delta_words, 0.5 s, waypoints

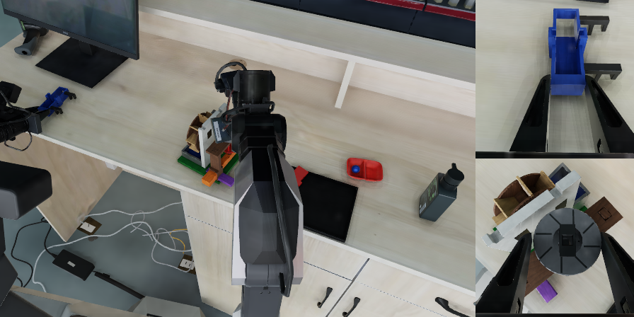R -7 558 552, -26 64 73, 94 0 33, 57. L -523 682 714, 28 35 89, 95 0 -30, 29. Camera 704, 1 78 63, 100 -2 0

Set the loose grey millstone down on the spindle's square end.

R down 7 tipaway 0 close 13 L right 0 tipnear 1 close 12
